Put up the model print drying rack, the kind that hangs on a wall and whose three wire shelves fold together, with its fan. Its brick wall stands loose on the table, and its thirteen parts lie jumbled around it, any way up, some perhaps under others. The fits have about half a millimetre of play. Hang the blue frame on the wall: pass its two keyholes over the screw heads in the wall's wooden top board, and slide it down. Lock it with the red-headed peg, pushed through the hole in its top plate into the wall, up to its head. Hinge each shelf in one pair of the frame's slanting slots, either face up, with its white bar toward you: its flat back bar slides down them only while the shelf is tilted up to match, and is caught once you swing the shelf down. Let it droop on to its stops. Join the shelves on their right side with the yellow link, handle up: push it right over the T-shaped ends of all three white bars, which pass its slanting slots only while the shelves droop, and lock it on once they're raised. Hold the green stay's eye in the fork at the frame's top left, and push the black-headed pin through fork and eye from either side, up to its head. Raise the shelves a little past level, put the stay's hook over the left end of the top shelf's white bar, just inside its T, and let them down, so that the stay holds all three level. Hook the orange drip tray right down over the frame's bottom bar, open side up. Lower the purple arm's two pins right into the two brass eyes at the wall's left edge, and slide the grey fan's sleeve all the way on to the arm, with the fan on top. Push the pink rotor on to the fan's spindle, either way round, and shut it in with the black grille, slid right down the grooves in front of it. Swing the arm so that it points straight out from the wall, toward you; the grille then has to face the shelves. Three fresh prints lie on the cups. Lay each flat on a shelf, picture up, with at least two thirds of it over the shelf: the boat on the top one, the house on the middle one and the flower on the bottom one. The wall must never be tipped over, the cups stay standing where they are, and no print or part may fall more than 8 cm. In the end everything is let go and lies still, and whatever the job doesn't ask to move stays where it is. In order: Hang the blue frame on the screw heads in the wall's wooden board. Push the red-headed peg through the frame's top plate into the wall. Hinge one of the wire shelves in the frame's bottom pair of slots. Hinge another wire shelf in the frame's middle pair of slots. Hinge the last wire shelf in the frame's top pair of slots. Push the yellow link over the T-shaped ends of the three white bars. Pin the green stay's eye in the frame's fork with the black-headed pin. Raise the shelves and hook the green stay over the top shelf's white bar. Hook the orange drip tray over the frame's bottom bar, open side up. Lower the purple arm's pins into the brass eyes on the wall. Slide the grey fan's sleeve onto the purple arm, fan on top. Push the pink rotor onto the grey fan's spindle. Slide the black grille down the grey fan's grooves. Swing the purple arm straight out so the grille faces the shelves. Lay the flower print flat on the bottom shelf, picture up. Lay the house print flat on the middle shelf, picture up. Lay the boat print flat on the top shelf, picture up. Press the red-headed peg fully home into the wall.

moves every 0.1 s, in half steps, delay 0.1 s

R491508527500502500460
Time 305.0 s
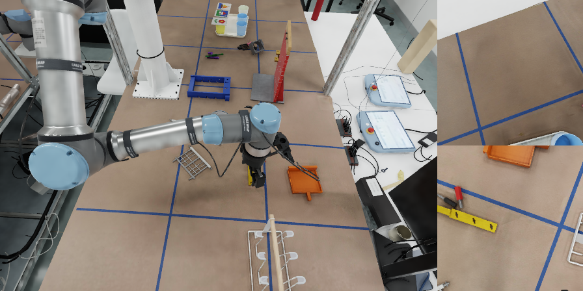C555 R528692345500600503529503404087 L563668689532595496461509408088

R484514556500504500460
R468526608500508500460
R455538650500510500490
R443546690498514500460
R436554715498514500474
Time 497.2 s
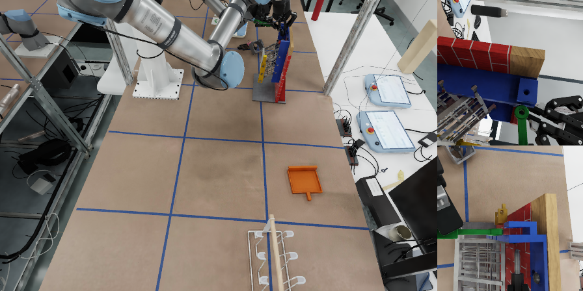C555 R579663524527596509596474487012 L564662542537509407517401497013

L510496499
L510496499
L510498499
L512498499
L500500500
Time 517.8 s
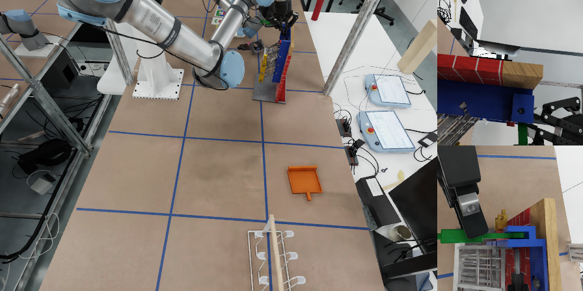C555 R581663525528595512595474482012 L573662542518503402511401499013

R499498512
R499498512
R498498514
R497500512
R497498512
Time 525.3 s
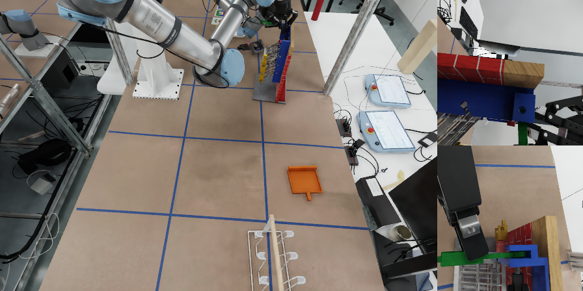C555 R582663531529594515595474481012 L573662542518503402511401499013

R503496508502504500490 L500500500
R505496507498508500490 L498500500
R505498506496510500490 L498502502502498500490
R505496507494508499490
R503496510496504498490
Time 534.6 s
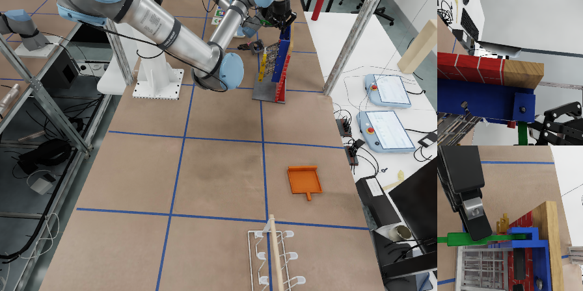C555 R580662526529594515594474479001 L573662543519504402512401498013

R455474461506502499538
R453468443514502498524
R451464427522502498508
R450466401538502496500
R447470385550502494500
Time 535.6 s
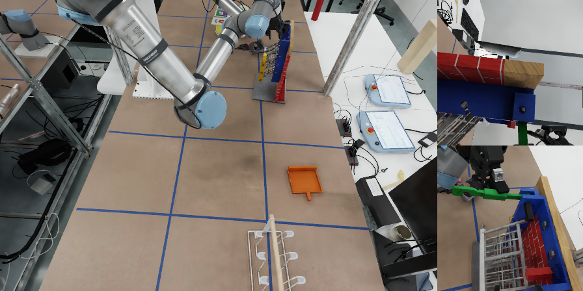C555 R566657505532583546594480471039 L573662543519504402512401498013

R456570431555490504500
R459596440553488506500
R460614446551486506500
R463634458549484508500
R463652472545482509500
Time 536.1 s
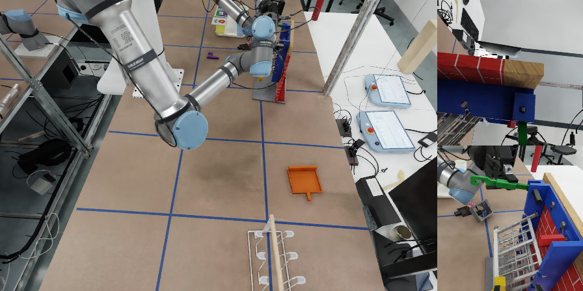C555 R560668497528566569595490472039 L573662543519504402512401498013

R472648487539484508500
R482640498531486507500
R491612505523490505500
R497586512517492504500
R499556510510494503500
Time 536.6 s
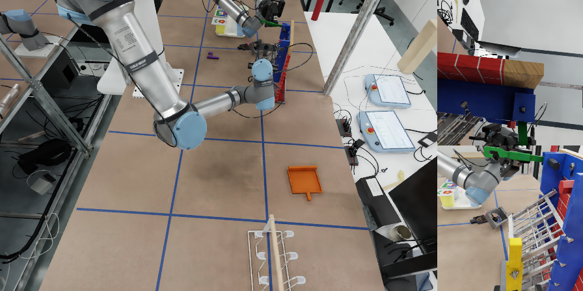C555 R556689495520553583598498478039 L573662543519504402512401498013

R501534506506496501500
R500518502
R500510500
R500506498
R500504498
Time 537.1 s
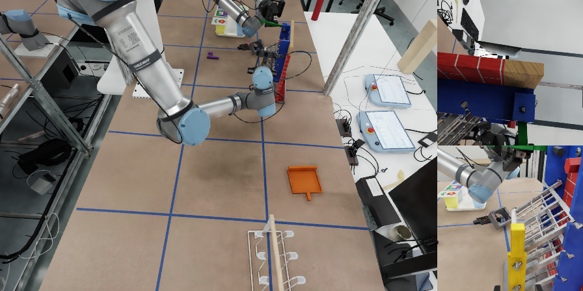C555 R556694497517550585598500480039 L573662543519504402512401498013

hold
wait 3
R504504518
R510508537500496500500
R513516557
R516524569
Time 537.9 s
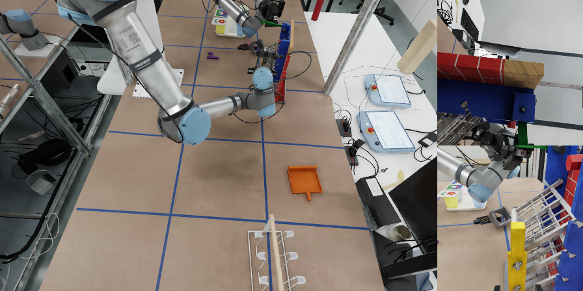C555 R557695498517550585598500481039 L573662543519504402512401498013

R513526565
R511526557
R507518542502498500460
R505512528500498500460
R502506516500498500460
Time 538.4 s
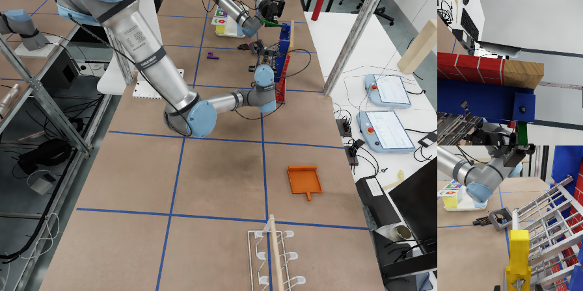C555 R559699507516550585598500482039 L573662543519504402512401498013

R501502508
R500500504500500500474
R500500502500500500476
R500500502500500500476
R500500502500500500476
hold
R500498502
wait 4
R498498502
R498496502
R496494502
R496492502
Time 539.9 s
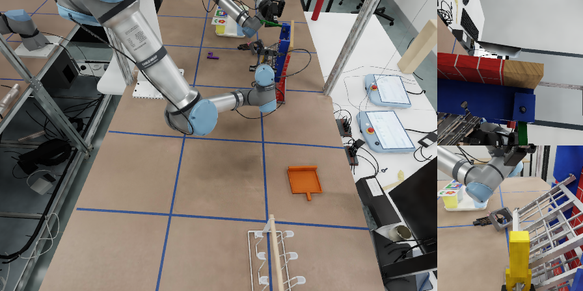C555 R559699508515550585598500482024 L573662543519504402512401498013

R494492503
R494490503
R494492503
R494492501
R496492500
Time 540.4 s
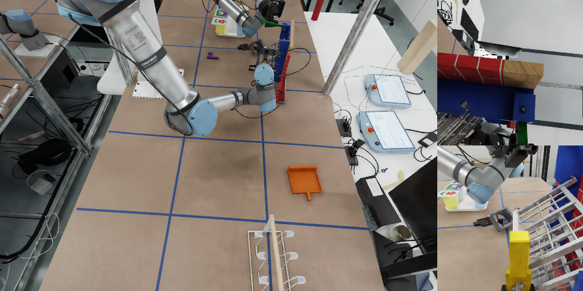C555 R558698508515550585598500482024 L573662543519504402512401498013

R496492500
R496492500
R494492501
R494492501
R494492501
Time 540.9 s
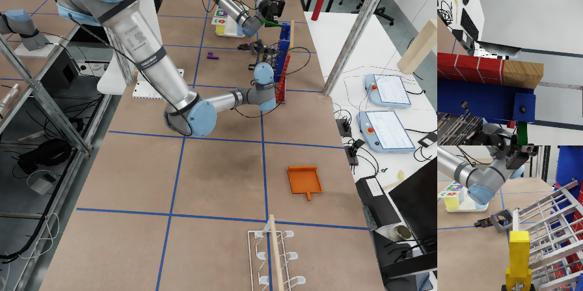C555 R558697508515550585598500482024 L573662543519504402512401498013

R494492501
R496492500
R496492500
R496492500
R496490500
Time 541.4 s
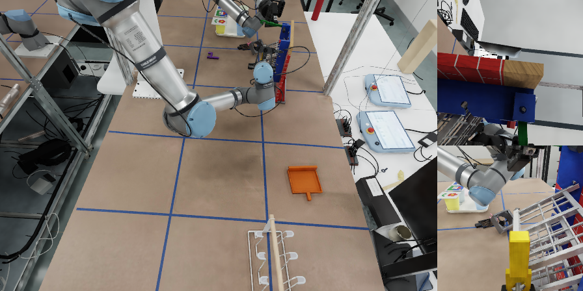C555 R557696508515550585598500482024 L573662543519504402512401498013

R496492500
R496494500
R498496500
hold
hold
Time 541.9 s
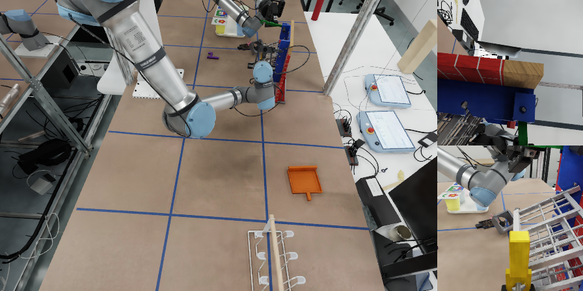C555 R556696508515550585598500482024 L573662543519504402512401498013

hold
R498492500 L500502500500502496490
R496488500 L500502502497504492490
R492478501 L500506502496506484490
R490470501 L500508504496508478490
R488462501 L500510502495506472490
R488458501 L500510502493504471490
R490454499 L500512502492502469490
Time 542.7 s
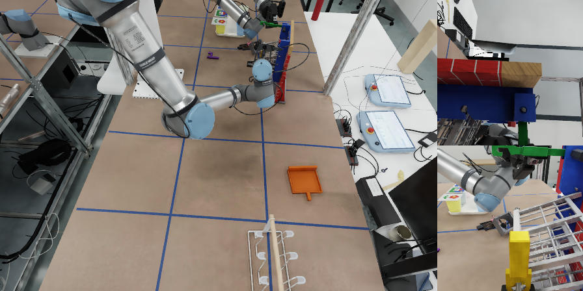C555 R555693509515550585598500483024 L573663543516501401503400500013

R492452499 L500512500492502467490
R496452498 L500512500492500467490
R498452498 L502514500492500465490
R502452498 L502512500492500469490
R504454498 L502512500493500471490
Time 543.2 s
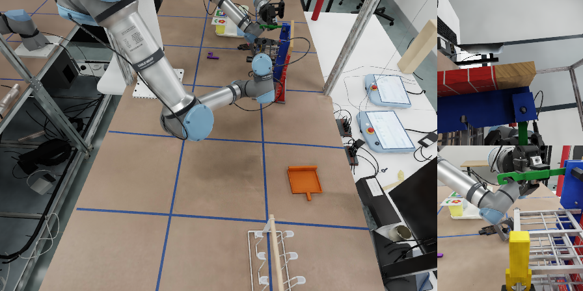C555 R554686509515550585598500483024 L573665543515495401486401503013

R506458497 L502508500495500476490
R506464497 L502506500496500482490
R504474498 L500504500497500488490
R504480498 L500502500499500492490
R504486500
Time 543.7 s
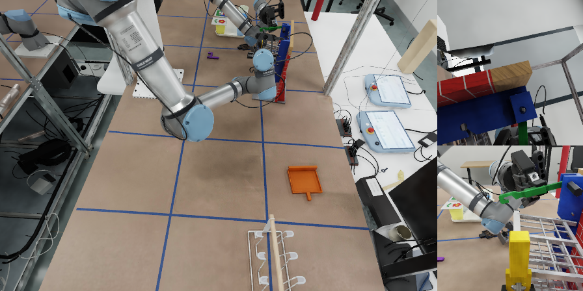C555 R554682509515550585598500483024 L573666543514491401475403506013

R502490500
R502492500
R502492500
R502494500
R502494500
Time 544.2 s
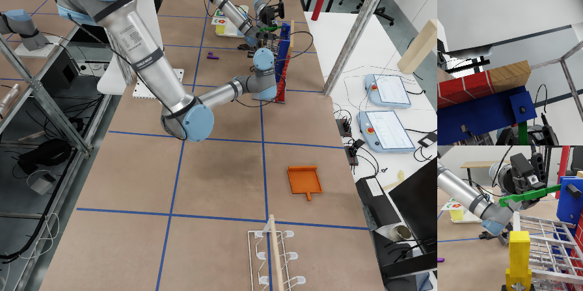C555 R555680508515550585598500483024 L573666543514490401473404506013

hold
hold
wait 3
L500502498498498496490
L502504500497498492490
L502506500496498486490
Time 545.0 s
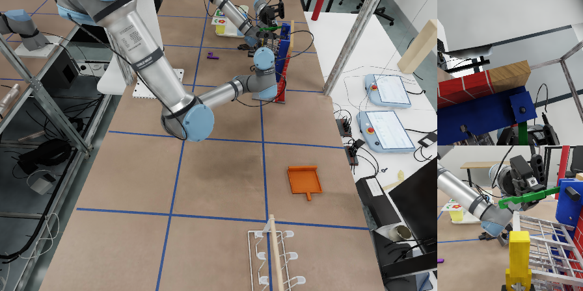C555 R555680508515550586598500483024 L573666543514490401473404506013

L502506500496500480490
L502508500496500478490
L502508500496500478490
L502506500496500480490
L502506500496500482490
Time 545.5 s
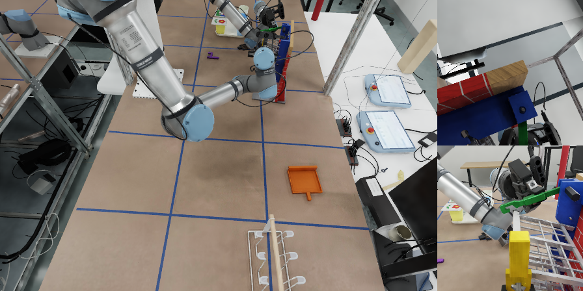C555 R555680508515550586598500483024 L573667543513487402465407508013

L502504500496500486490
L502504500499500488490
L502502500499500492490
hold
hold
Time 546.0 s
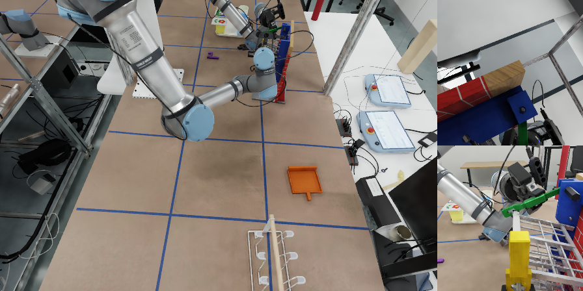C555 R555680508515550586598500483024 L574668543512484402458410509013

hold
hold
hold
hold
hold
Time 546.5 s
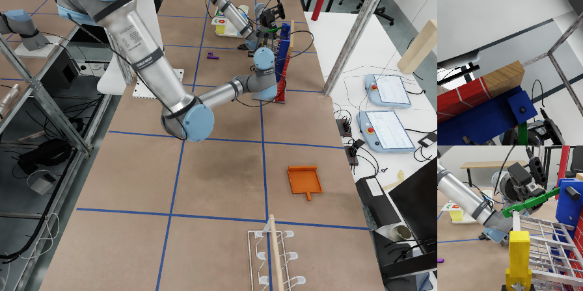C555 R555680508515550585598500483024 L574668543512484402457410509013

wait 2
L500500500500500500514
L500500500500500500512
L500500500500500500512
L500500500500500500512
L500500500500500500509
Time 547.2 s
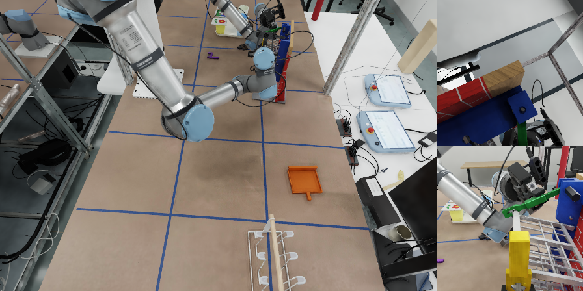C555 R555680508515550585598500483024 L574668543512484402457410509020

hold
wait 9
L498504518
L496506535
L494508551
L493510563
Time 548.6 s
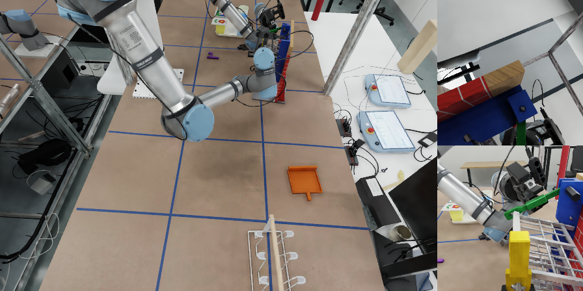C555 R555680508515550586598500483024 L573668544512484402457410509025

R500504500 L494508551
R498508500 L496506537
R498512500 L497502523
R496516500 L497500512
R496518500 L499500506
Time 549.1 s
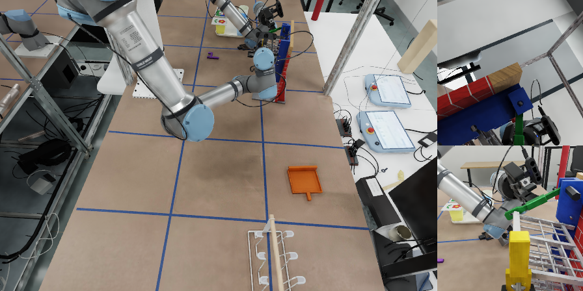C555 R555680509515549586598500483024 L573669551512484402457410509025

R496520500 L500500504
R498520500
R498520500
R498520500
R498520500
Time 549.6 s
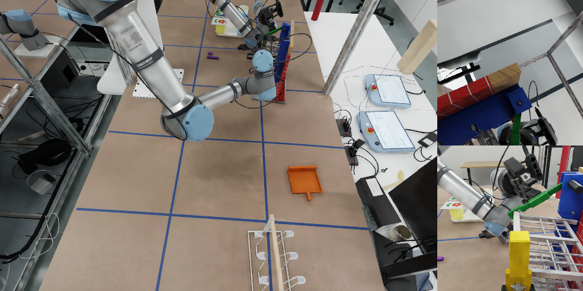C555 R554683509515549586598500483024 L573669551512484402457410509025

R498514500
R500510500
R500506500
R500504500
hold
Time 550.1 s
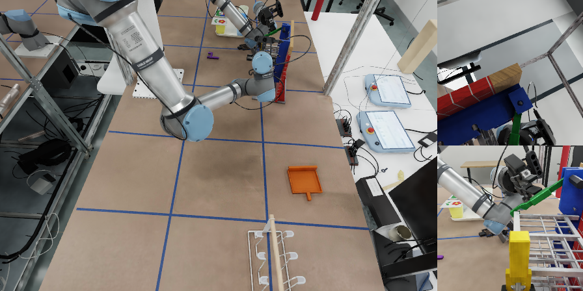C555 R554685509515549586598500483024 L573670552512484402457410509025

hold
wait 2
R500500500500500500514 L501498508505496493506
R500500500500500500512 L502496516513494486506
R500500500500500500512 L501498530523488473506
R500500500500500500512 L501502544530484464506
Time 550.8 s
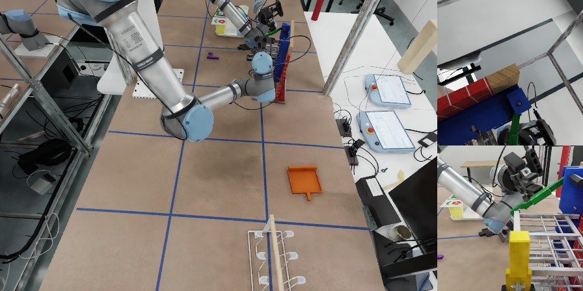C555 R554685509515550586598500483025 L573669552513486402455411507026

R496490482500500500510 L497506561541482451500
R494480466 L491510576550482444500
R492474447 L477516595561484435500
R494470432498504502500 L464522611568486428500
R500482415496510504500 L435530634581492418500
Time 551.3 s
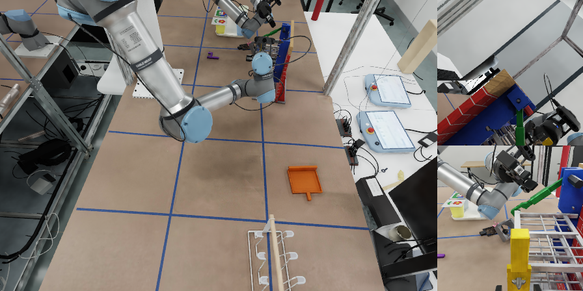C555 R553684506515550585598500483036 L572670561520503402434426484031

R505494405493516509500 L411536655592498409500
R516514390489524513500 L389540660595506413500
R522532377486530518500 L375542659593512419500
R532550355480540522500 L382540632579514437500
R538564337477548527500 L396538609565516450500
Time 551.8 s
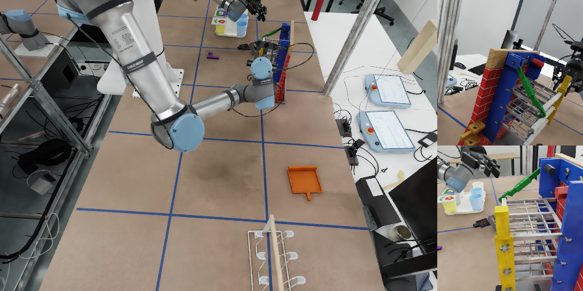C555 R555684491520554582596504474036 L560676582530535411412475460031

R545578316473556531500 L424528571543512469500
R549586299472562533500 L451520544526508481500
R552594287470566536500 L470512524515506490500
R553596279468568536500 L485506512507502495500
R553598275468568538500 L493504505
